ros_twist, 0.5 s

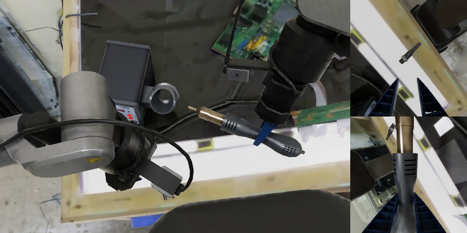R 277 -166 137, -49 28 -82, 67 -49 -56, 26. L 250 77 62, -10 -19 -98, -81 59 -3, 33. Camera 141 18 720, 32 -3 -95, -11 -99 0

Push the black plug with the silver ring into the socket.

right_twist: {linear: {x: 0.000, y: 0.000, z: 0.000}, angular: {x: 0.00, y: 0.00, z: 0.00}}
right_gripper: {position: 0.000}
left_twist: {linear: {x: -0.033, y: -0.048, z: -0.018}, angular: {x: 0.30, y: -0.39, z: -1.05}}
left_gripper: {position: 0.039}
